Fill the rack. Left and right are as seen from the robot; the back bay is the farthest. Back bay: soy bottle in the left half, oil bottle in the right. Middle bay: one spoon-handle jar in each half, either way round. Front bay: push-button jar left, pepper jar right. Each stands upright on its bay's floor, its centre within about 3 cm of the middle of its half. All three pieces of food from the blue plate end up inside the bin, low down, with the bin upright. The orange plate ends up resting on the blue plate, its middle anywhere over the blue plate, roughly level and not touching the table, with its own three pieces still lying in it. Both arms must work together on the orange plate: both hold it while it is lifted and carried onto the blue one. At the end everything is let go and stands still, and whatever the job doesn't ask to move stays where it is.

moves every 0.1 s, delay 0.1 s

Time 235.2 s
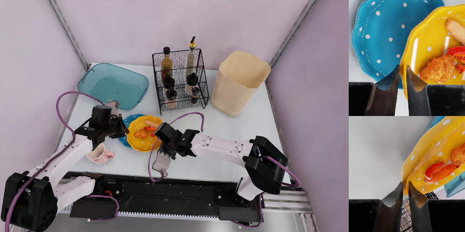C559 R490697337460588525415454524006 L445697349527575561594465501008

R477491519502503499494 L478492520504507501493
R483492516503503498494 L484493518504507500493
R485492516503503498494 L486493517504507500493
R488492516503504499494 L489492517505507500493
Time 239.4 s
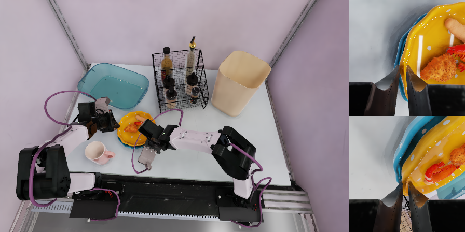C559 R476704346462588529415455525006 L432704359531571563594466493008

R499504498 L499505495497499499493
R499503498 L499505495497499499493
R500503498 L499504495497499499493
R500503498 L499504495497499499493
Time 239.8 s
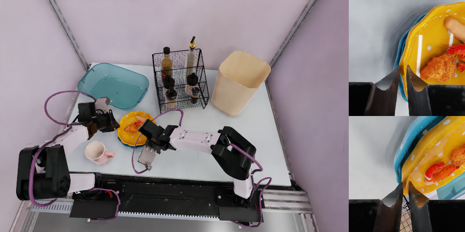C559 R476705346462588530415454525006 L432704359531571563594466493008

R500503498 L500504495
R500502498 L500504495
R500502498 L500504495
R500502498 L500504496
R500502498 L500503496
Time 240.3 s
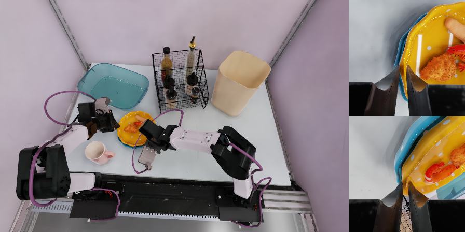C559 R476705346462587529415454525006 L432704359531571563594466493008

R500502498 L500503496
R501501498 L501502496
L501502497
L501502498
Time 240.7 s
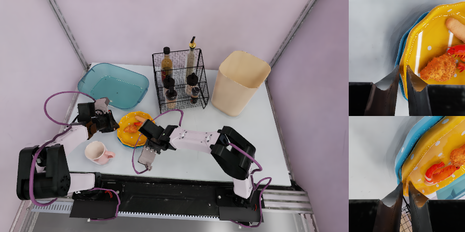C559 R476705345461588528415454525006 L432705359531572562594466494008

L501501498
L501501498
L501501498
L501501498
L501501498
L501501499
L501501499
hold
R501500500500501499514 L501500499500500500514
R501500500500501499514 L501500499500500500513
R501500500500501500513 L501500500500500500512
L501492510505500500500
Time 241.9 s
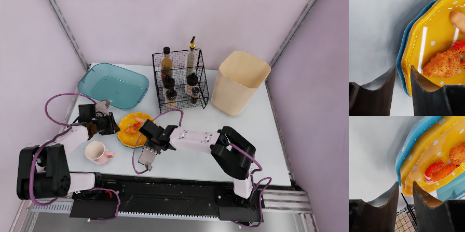C559 R476705345461588528414455525018 L431708356529576558594466497020

L501490512506500500500
L501490512506500500500
L500490512506500500500
L500490512506500500500
L500491510505500500500
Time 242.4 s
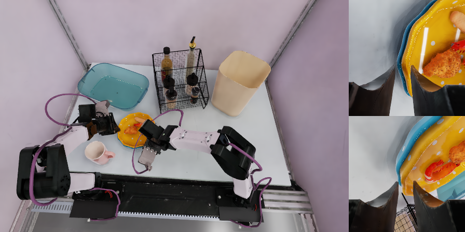C559 R476705345462588528415455525019 L431708356529575559594466497020

R501494500 L499487508504500500500
R502488499 L498482506
R503470498 L497465505
R504453498 L497451502
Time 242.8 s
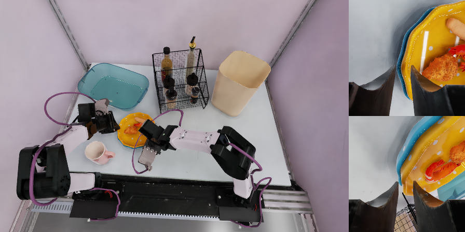C559 R477706345462588528414455526019 L431705358529574561594467496020

R502435499 L497442498
R499424500502500503500 L497442493
R501437499 L498460487495501498500
R505456497 L500476484493501498500
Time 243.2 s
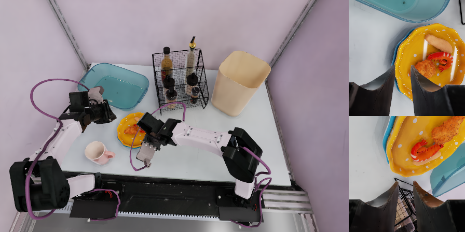C559 R476690345460587529415453525019 L430686363528569567594468494020

R508478496499500497500 L501492483492502498500
R507489496498500497500 L503498485493502498500
R504490498 L502498489496502498500
R501489499 L502498492498502498500
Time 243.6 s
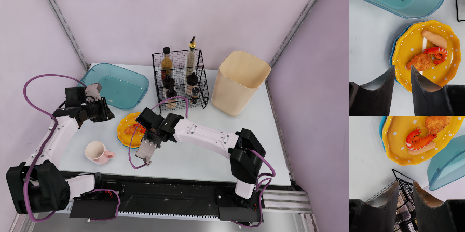C559 R478685344463588528414456526019 L429683360528572563594467496020

R498487500 L502497494
R497487500 L502496495
R497488501 L502496495
R499492500 L502495497
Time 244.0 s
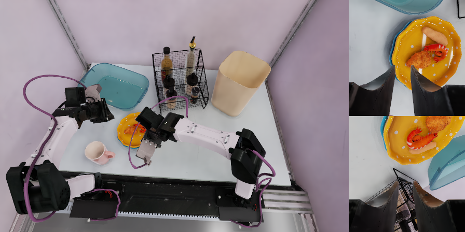C559 R478684344463589528414456526019 L429683359529573562594466496020

R500495499 L501496499
R500497499 L501497500
R500497499
hold
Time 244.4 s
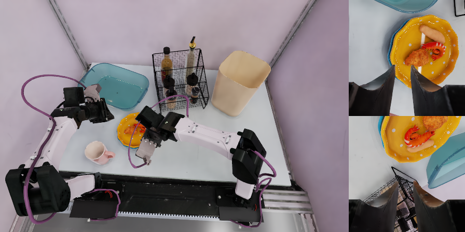C559 R478682344462588528414455526019 L430682358530573562594466495020

hold
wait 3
L498501505497495499500
L497502508494490497500
L495503513490483494506
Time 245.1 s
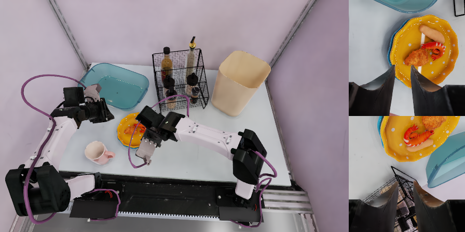C559 R478682344462588528415455526019 L430681359530572562594465495020

L493509515486478493506
L492512515483475492507
L491513515482474491500
L491512514482473491506
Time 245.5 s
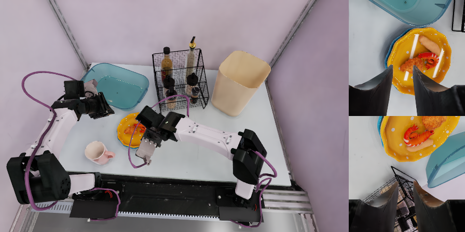C559 R478682344462588528415455526019 L428681364525576560590459514027

L491512514482472491500
L492512512481472491506
L492512512481472491500
L492513512481472492506
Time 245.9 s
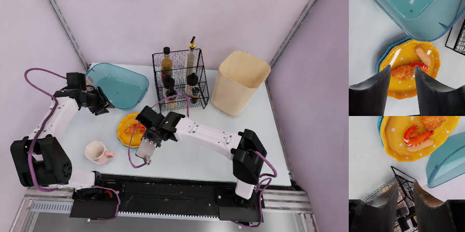C559 R478682344462588528415455526019 L427682370520582554580455539034

L491514511480472492500
L491515510480472492507
L490515509480472492500
L490516508480471492506
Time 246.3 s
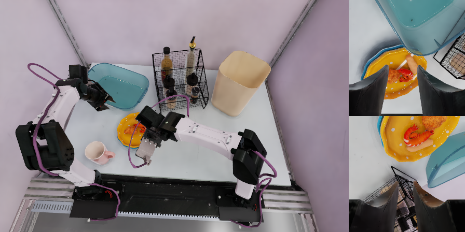C559 R478682344462588528415455526019 L426682376517587546565455561040

L489517508480471492500
L492527509482475493500
L494535508485480495500
L496534503488486498500
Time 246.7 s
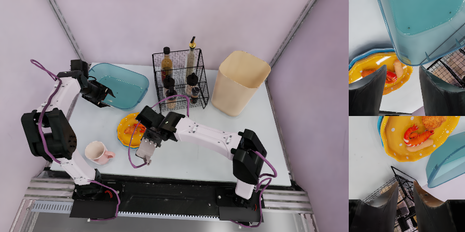C559 R478682344462588528415455526019 L424685381517591537546459579044

L497531502491491500500
L497528503494494502500
L498528504496495502500
L498529503496496502500
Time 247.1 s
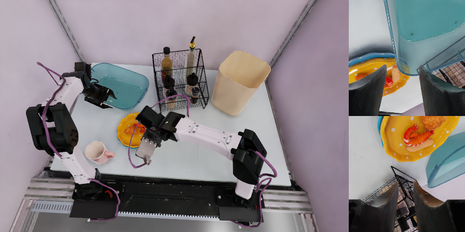C559 R478682344462588528415455526019 L424690383517593533539463584044

L499526499496497502500
L499526497495497502500
L500526496494497502500
L500528496494497502500
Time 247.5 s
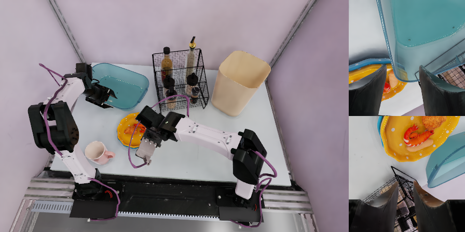C559 R478682344462588528415455526019 L424693385516592535538462584044

L500529496494497502500
L500530495494497502500
L499526495494497503500
L499524494494498503500
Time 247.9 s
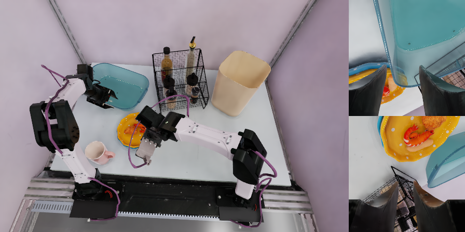C559 R478682344462588528415455526019 L424695386516592535537462585044

L500521493494498503500
L500520492494498502500
L500520492494498502500
L500520492494498502500
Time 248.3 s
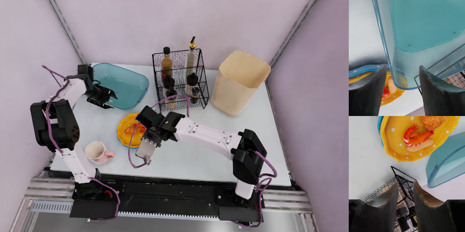C559 R478682344462588528415455526019 L424696387516592535537462585044

L501518492494498502500
L501512494496499502500
L500504498
hold
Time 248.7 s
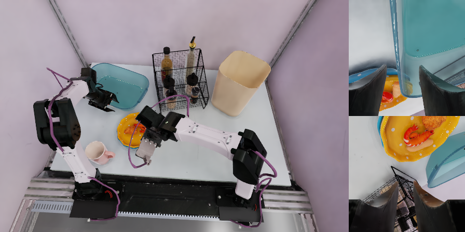C559 R478682344462588528415455526019 L424701384514594530537467587044

L499498501
L499498501
hold
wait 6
L501498500501500499460
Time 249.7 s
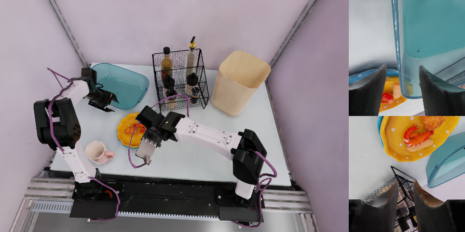C559 R478682344462588528415455526019 L424701384513595530537468587044

L500498500500500500460
L500498500500500500469
L500499499500501500494
L500499499500501500494
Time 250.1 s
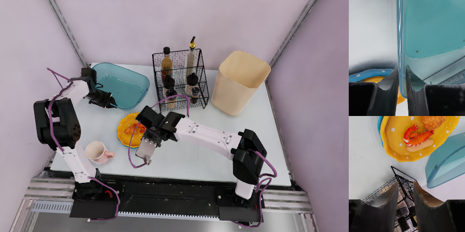C559 R478682344462588528415455526019 L424701385514594530535467587007

L500499499500501500494
L498499496500502500494
L496499493500503500494
L495499489500505500494
L493499486500506501494
L494499486499505501494
